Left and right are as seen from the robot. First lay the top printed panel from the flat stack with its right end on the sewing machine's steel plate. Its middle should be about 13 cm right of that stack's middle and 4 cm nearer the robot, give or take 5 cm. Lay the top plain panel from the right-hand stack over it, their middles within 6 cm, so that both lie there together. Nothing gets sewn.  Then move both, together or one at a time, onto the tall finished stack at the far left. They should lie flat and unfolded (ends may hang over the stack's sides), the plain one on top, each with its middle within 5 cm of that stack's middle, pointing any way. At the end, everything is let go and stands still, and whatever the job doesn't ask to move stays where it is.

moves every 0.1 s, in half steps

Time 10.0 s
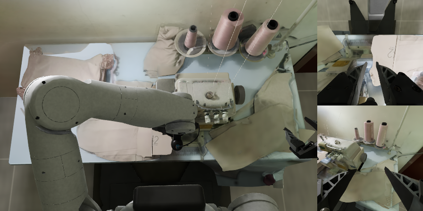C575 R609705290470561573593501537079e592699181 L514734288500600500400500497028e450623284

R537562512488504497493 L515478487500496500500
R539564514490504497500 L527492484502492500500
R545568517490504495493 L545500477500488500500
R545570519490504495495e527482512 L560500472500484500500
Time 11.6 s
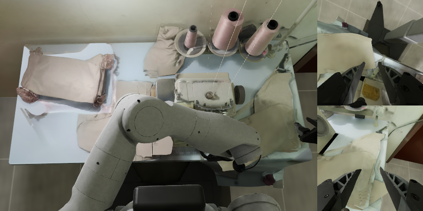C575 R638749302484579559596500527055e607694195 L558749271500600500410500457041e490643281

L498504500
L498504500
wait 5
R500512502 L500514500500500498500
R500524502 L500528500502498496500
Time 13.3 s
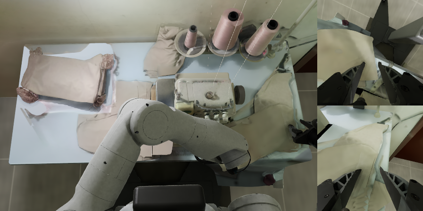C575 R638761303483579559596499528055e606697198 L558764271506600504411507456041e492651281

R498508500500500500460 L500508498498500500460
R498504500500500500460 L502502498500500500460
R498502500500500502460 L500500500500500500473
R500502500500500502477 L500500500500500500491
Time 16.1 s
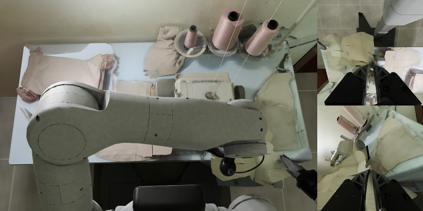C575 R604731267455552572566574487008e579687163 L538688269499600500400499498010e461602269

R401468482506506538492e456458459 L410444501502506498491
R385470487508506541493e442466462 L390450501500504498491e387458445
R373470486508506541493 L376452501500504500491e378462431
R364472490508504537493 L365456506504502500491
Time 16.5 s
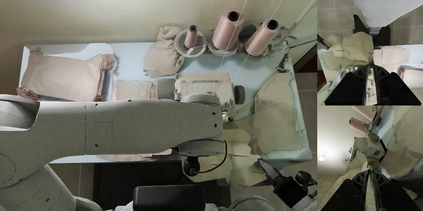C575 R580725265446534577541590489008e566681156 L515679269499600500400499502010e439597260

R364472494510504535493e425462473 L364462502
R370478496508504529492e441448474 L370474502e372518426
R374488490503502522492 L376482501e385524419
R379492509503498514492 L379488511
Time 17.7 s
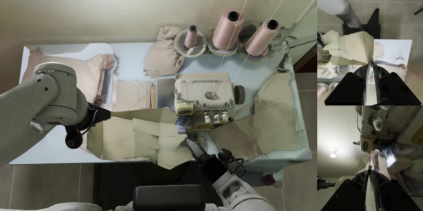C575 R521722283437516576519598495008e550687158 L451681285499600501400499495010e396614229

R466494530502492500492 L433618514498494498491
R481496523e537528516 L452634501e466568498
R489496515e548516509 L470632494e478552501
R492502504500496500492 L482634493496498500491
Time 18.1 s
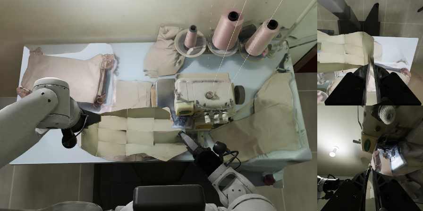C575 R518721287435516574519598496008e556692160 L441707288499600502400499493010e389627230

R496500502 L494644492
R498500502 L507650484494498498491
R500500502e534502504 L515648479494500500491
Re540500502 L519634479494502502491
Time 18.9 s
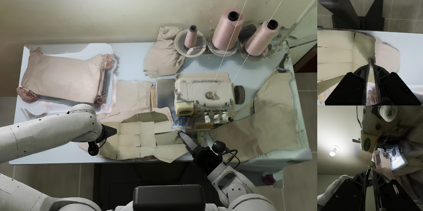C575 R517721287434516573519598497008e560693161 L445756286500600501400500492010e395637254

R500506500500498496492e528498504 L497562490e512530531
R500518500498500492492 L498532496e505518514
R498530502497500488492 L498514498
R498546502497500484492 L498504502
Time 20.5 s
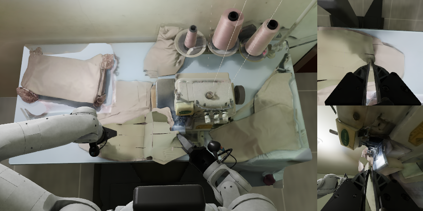C575 R517736288437530572537593494008e564695164 L444763286500600500400500492009e397639259

hold
hold
R500500500500500500521 L500500500500500500520
R500500500500500500521 L500500500500500500520
R498500498500500500516 L500500500500500500515
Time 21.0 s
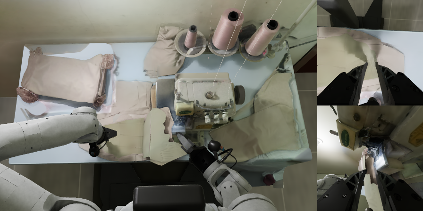C575 R517736288437530572537593494027e565696164 L444763286500600500400500492027e397639259

hold
hold
hold
hold
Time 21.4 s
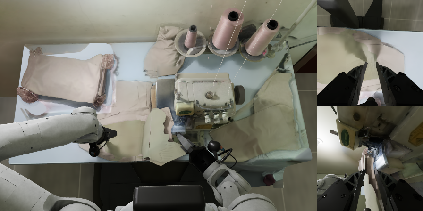C575 R517736288437530572537593494028e565695163 L444763286500600500400500492028e397639258

R511496491500498504500 L500486502504500500500
R523492483502496506500 L502472502506500500500
R537492478502496506500 L504468502510498501509
R544492475500494508500 L504468502512498501509
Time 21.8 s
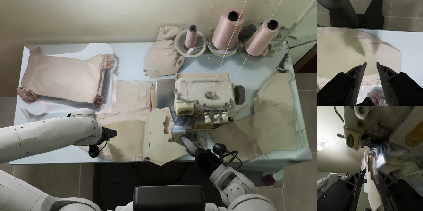C575 R521733285433525570532595497028e568692162 L444758286499600505400500492034e395638255

R556492473498494502500 L506476500514498501515
R566492474498494498500 L508484502518498501510
R590486473499492490500 L514492499520498501520
R610486473499490482500 L518494497522496501515
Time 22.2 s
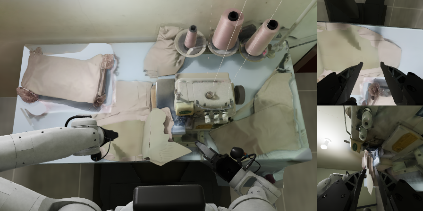C575 R535730279430527566534594498028e577685161 L446755288498598520401500490055e393638252

R621484479500492474500e570438500 L520496493520494501522
R625484483498492472500e568438504 L521498491518494501515
R623482493498492466500 L516498493516498501516
R624478505500496462500 L514500493512498503509
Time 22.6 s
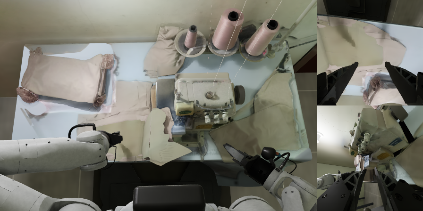C575 R560726276433542561553585500028e588675161 L449754288496594533401500486079e393640253

R606476510500496464500 L506502494504498502505
R591480511500496468500e535470512 L506502494
R552488507501498482500e522478507
R520496503
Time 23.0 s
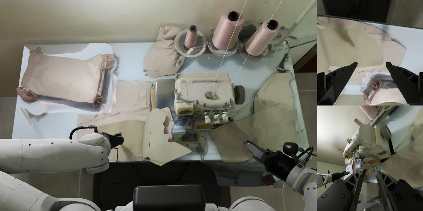C575 R573723278440553560567574502028e593670163 L450754287495594534401500486081e394641255

R504500500
hold
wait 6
L496512500
L494526500500502500500
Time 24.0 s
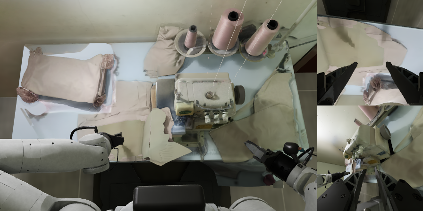C575 R574723278440553560567574501028e593670163 L450755287495594534401500486081e394641255

L492534500
L490538495500502500500
L494532496
L496528496e520500529
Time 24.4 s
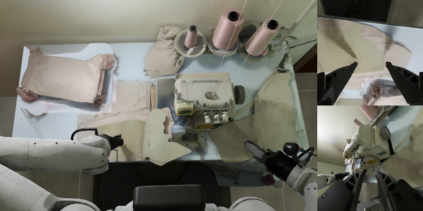C575 R574723278440553560567574501028e593670163 L449761287496594534401501487081e396644258

L498520500e522492531
L496516500
L498508500500502502460
L502504500500502500460
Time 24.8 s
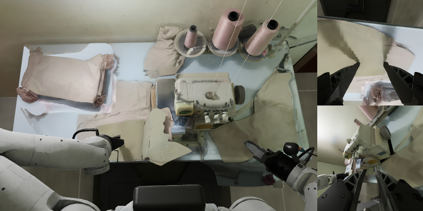C575 R574723278440553560567574501028e593670163 L449764287496594534401500488059e399643262

L504500502500500500460
L504500502500500500460e519488519
L502502500500500500463e523486523
L500500502500502502478
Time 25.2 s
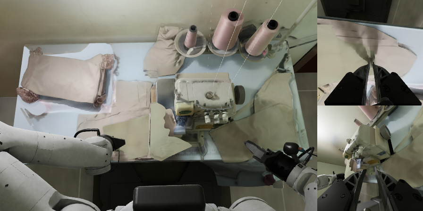C575 R574723278440553560567574501028e593670163 L451764287496594534401501488010e401642265

L500500502500500502491
L500500504500500500491
L500500502500500500491
hold
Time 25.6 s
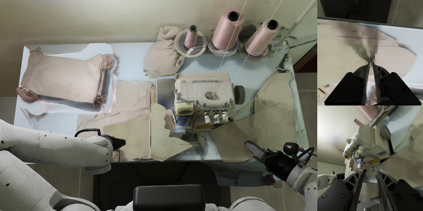C575 R574723278440553560567574501028e593670163 L451764287496594533401500488010e402641265

hold
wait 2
L496476508
L493454514
L493428520502502500491
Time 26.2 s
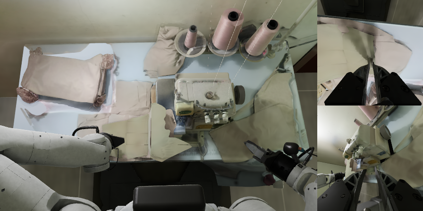C575 R574723278440553560567574501028e593670163 L450758288496594533401500489010e400637261

L491416521
L490410527504502498491
L490412527
L492426526504502498491
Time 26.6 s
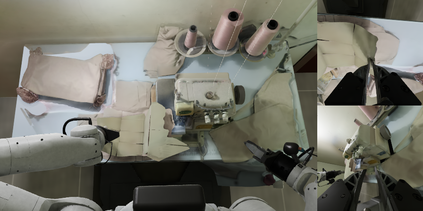C575 R574723278440553560567574501028e593670163 L448742291497594533400500491010e395628249

L497440522
L497466514
L500486506
hold
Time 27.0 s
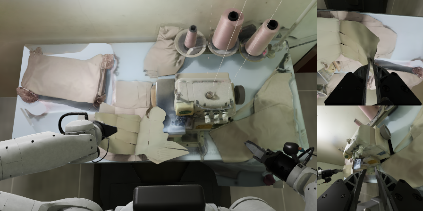C575 R574723278440553560567574501028e593670163 L447736294497594534400500491010e394625243

L500502496
L500502496
hold
hold
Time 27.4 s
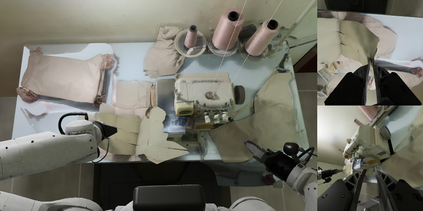C575 R574723278440553560567574501028e593670163 L447736293497594534400500491010e393625243

hold
hold
hold
L495478514500506500491
L490454525500514500491
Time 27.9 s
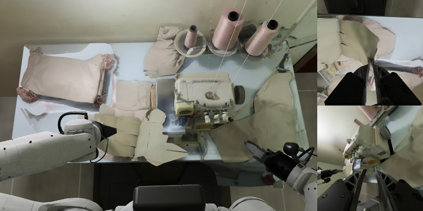C575 R574723278440553560567574501028e593670163 L447734293498595532400500495010e393624241

L487426547504518500491
L485412555506520500491
L480402565508520498491
L478398567506520498491e493494453
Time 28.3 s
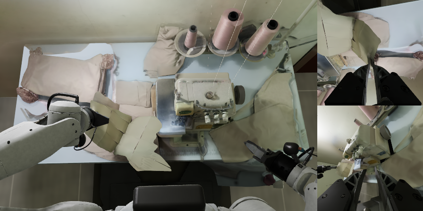C575 R574723278440553560567574501028e593670163 L444718302504595532401500512010e392620231

L474402571506520498491e498496474
L476408573506518498491
L470428572504512500491
L468442574504508500491
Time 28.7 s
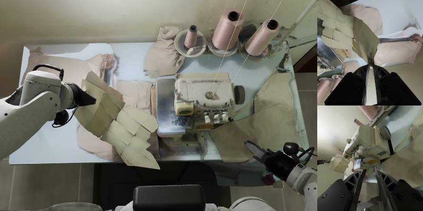C575 R574723278440553560567574501028e593670163 L439702315508594533403500524010e393618230

L453466579504502508491
L441478589505496514491
L427490586505494522491e545456557
L415494585504494528491e551456559
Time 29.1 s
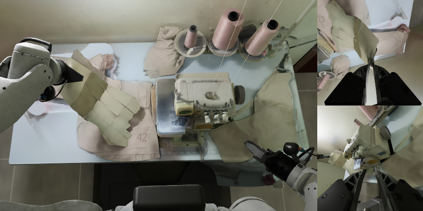C575 R574723278440553560567574501028e593670163 L426698332497593537403488522010e398614239

L402510572504492530491
L398530560504490526491
L393556546503488524491
L385576541503486524491e520518559
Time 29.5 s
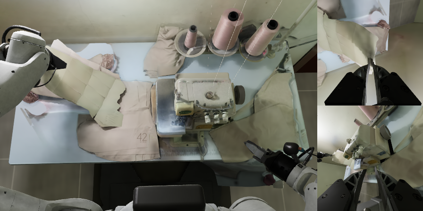C575 R574723278440553560567574501028e593670163 L404704345477589540406469514010e403614249

L386588531501484522491e520526563
L388588525499486524491
L393590522498488526491
L395594516498488526491
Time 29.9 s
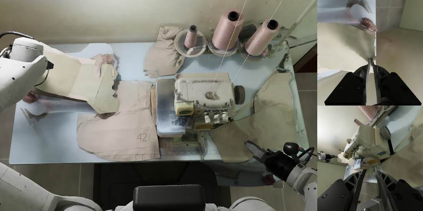C575 R574723278440553560567574501028e593670163 L382721351458583538412453504010e406622261

L401598512498488526491
L403600510498488526491
L428592506497492520491
L446582503497494514491
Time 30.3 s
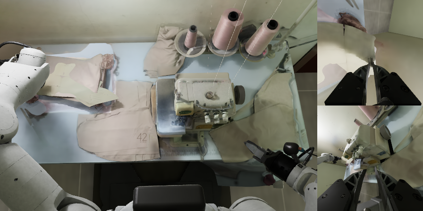C575 R574723278440553560567574501028e593670163 L364738353443575534420440498010e410636272

L472564504498496506491
L488552501498496502491
L498536504
L498530502
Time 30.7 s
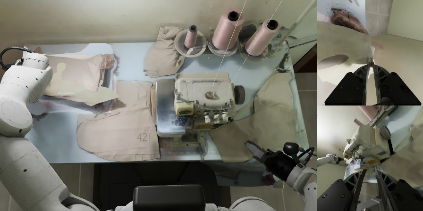C575 R574723278440553560567574501028e593670163 L360747353440574531422438497010e412644275

L502516502
L504506502
L506500506
L504500506
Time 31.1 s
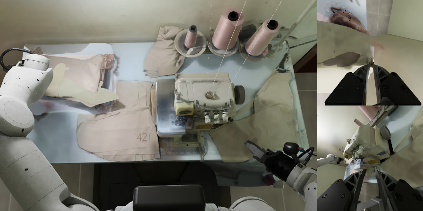C575 R574723278440553560567574501028e593670163 L360749353440574531422438497010e412646276

L504500504
hold
hold
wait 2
L502500502500498500520
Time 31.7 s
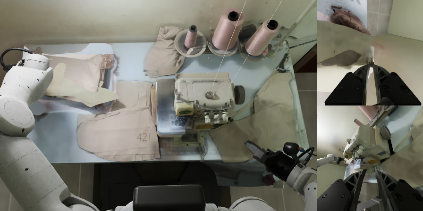C575 R574723278440553560567574501028e593670163 L360749353441574532421438497011e412646276

L502500500500498500520
L498500500500500500515
hold
hold
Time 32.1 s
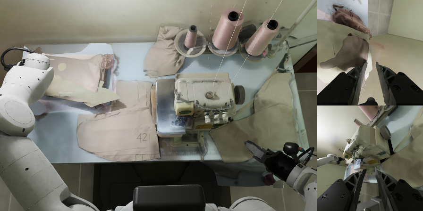C575 R574723278440553560567574501028e593670163 L361749354441574532421439497028e412646276

hold
hold
L506482494
L515466491
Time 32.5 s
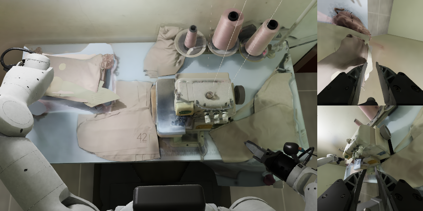C575 R574723278440553560567574501028e593670163 L361747352441574531421438497028e411644275

L525448489
L529442488
L540430472502500492500
L549420455503500486500
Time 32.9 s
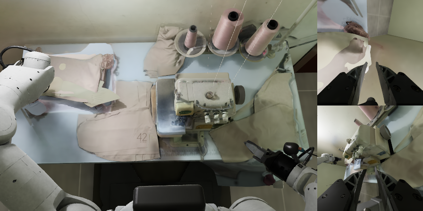C575 R574723278440553560567574501028e593670163 L368736347443576531419441497028e408632268

L556408439503500476500
L562404432504500468500
L554414439506500468500
L545428453506500474500
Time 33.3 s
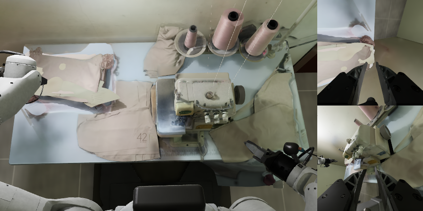C575 R574723278440553560567574501028e593670163 L379720333459586531410457497028e399620249

L523458477505500486500
L510480499504500494500
hold
hold
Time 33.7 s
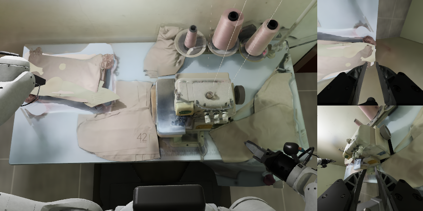C575 R574723278440553560567574501028e593670163 L381716332462587533408461496028e397619243

hold
hold
hold
hold
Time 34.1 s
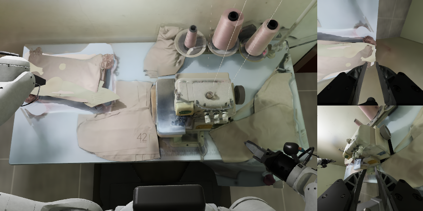C575 R574723278440553560567574501028e593670163 L381716332462587533408461496028e397619243

hold
hold
hold
hold
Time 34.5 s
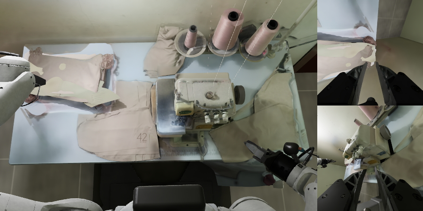C575 R574723278440553560567574501028e593670163 L381716331462587533408461496028e397619243

hold
hold
hold
hold
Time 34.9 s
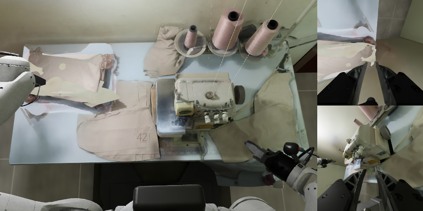C575 R574723278440553560567574501028e593670163 L381716331462587533408461496028e397619243

done
